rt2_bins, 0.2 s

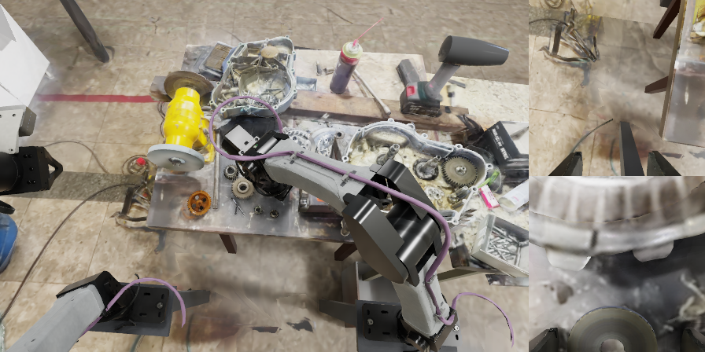R 306 -3 14, 19 -11 -97, -50 -86 0, 57. L 216 394 251, 40 6 -91, 17 -99 0, 30. Camera 51 3 723, 35 2 -93, 7 -100 0

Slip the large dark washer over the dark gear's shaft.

0 128 128 128 128 128 128 93 128 128 128 128 128 128 167
